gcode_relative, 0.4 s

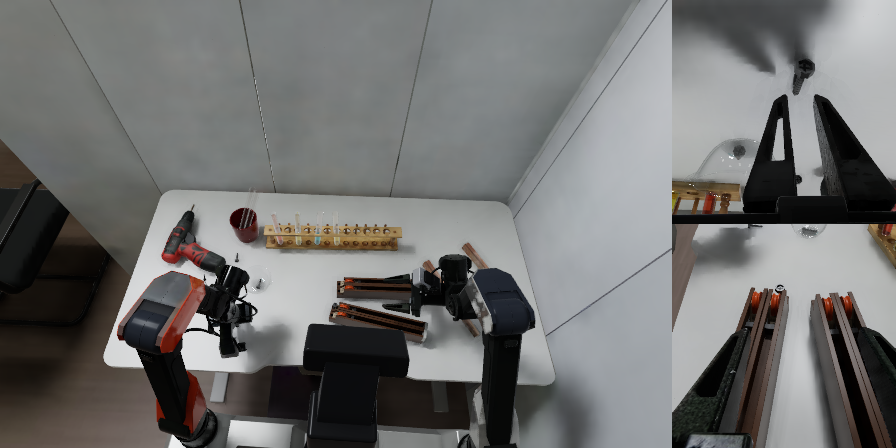R 329 -109 113, 4 97 -24, 100 -4 1, 64. L 256 290 32, 20 3 -98, -21 98 -1, 15. Camera -92 4 1042, 56 3 -83, 8 -100 1

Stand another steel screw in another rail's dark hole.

T1 G91 G1 X0.0 Y0.0 Z0.0 A0.0 B0.0 C0.0 S65.1
T2 G91 G1 X0.1 Y-0.7 Z-13.0 A0.0 B0.0 C0.0 S16.0
